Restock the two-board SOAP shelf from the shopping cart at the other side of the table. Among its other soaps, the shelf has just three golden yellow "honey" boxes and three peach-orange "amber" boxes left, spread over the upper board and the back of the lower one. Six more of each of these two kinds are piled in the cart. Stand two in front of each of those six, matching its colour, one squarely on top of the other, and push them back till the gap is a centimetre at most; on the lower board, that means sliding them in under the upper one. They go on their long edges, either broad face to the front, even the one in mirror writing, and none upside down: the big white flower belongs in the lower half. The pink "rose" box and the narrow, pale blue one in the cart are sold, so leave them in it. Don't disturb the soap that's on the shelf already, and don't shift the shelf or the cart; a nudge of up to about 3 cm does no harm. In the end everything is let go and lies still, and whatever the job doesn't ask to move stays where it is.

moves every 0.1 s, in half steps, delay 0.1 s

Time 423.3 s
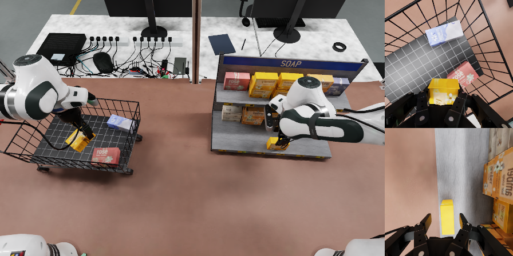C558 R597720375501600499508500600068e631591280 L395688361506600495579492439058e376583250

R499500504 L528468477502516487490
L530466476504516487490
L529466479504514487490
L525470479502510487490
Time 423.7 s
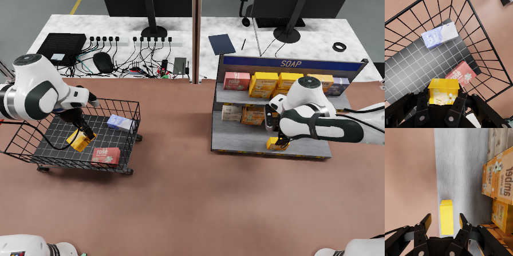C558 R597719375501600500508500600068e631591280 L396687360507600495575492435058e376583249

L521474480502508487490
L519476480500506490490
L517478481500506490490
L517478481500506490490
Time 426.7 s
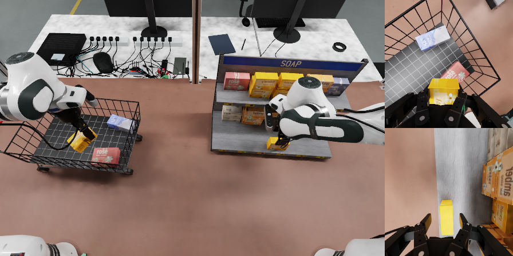C558 R597719375501600500508500600068e631591280 L399683357512599495572488432058e376584245

hold
R491500494499504504500 L513498502504506499490
R479498487497508507500 L524494500506514497490
R463496476494516511500 L544490498509526494490
R451494466493522516500 L560486497511536494490
R442490460491528518500 L569484498515540493490
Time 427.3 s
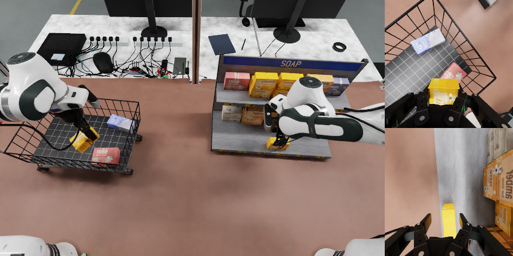C558 R593720373496600498513503599068e630591280 L403682356514599496565488425058e376584244

R442486458491530516500 L575486499517544493490
R444478457491534516500 L575486501517544493490
R444472457491536516500 L575488501517544493490
R446464461488536514500 L575488501517544495490
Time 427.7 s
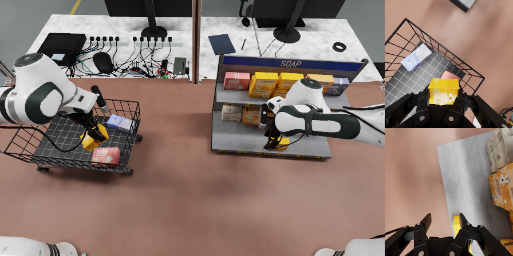C558 R582719368483598493526511596068e630590279 L415679355517598499546491412058e375584242

R447460463486536515500 L575490501517546495490
R445452467484536515500 L577490500517546493490
R444446472480536516500 L580488502517546493490
R441434478479538516500 L578488502517544493490
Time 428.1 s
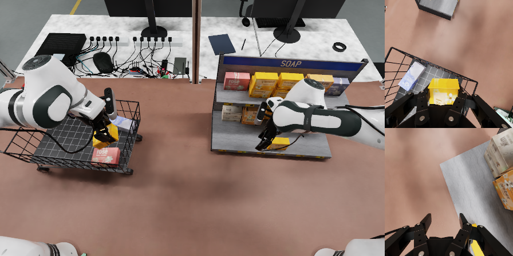C558 R572715365471595491540521589068e628589276 L426677354522598501523496403058e374584241

R436424485475538517500 L580486504517544493490
R454436492482528511500 L558490508513530496490
R453432496480528514500 L560490507513530496490
R449428497477530516500 L565488511513534496490
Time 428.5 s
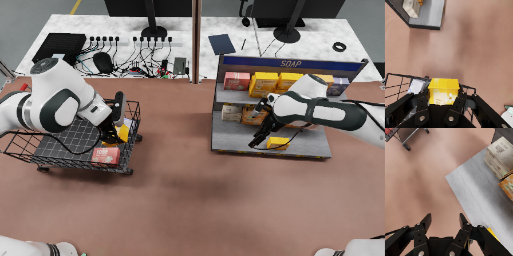C558 R564707363460591488552533579068e628589274 L436675352526597504502503400058e373584241

R459440497480524512500 L555490510511528496490
R455434500478526512500 L563490511511530496490
R447428499474530515500 L572490513513534496490
R457438498478524512500 L564492515511528496490
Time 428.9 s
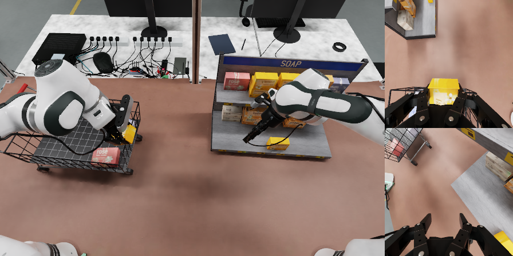C558 R557699364451586486558545568068e627588274 L443673351528596505486509401058e372584241

R453432498476524513500 L570492516513530496490
R447428499472526515500 L576494517513532496490
R455438498476522513500 L566496518511526496490
R451434501474522513500 L575498519512530498490
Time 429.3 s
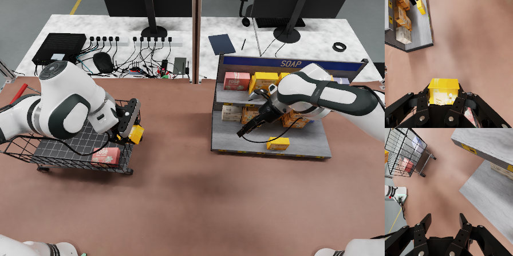C558 R549691364442580484562556555068e627588274 L450671349531595507471517406058e372584241

R445430500470524516500 L583498520514534498490
R455440500474520513500 L573500521512528498490
R449436501470520514500 L579500522511530496490
R443432502464522515500 L585500521513534496490
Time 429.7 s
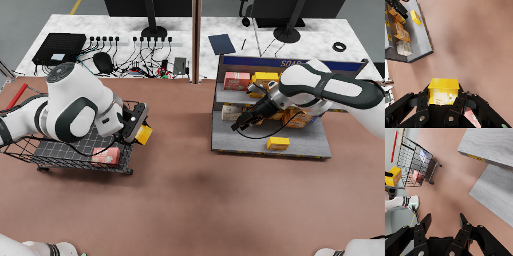C558 R542683365434573483563566541068e627588274 L457669348533594509457524413058e372584242

R454442502470516514500 L573500521511528496490
R446440506468518514500 L581500520513528496490
R440436507464520517500 L587498519516532497490
R448448507468516514500 L575500519512526498490
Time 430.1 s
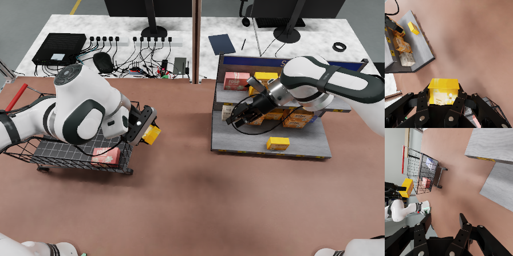C558 R535674365427566481561575526068e627588274 L465668348536593511445531423058e373584244

R444450506468514516500 L582498518514530498490
R438452505468514516500 L589498518516536497490
R429458503468514516500 L599496519519542494490
R425464499470512514500 L606496515519544494490
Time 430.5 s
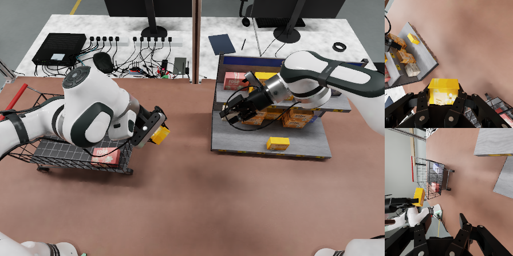C558 R528667365421557480557582510068e627589275 L473666347539591513433538436058e374583246

R428478497475510511500 L611500517519542494490
R435490500481508508500 L613504516519542494490
R449500501487504504500 L613512518517540495490
R460502503490502502500 L609520519515538495490
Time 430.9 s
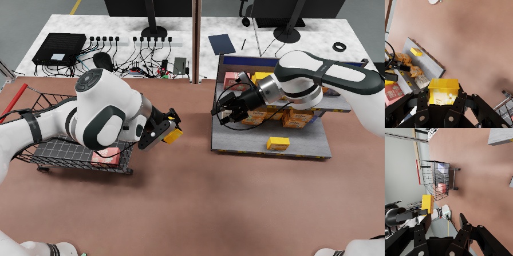C558 R520665364417551479553585500068e627590277 L485664346544589514422545457058e376583250

R470500505492502501500 L589520520509526496490
R477496508492502501500 L579528522508520497490
R481494509492502501500 L573530523506516497490
R483492509494502501500 L569530522506514497490
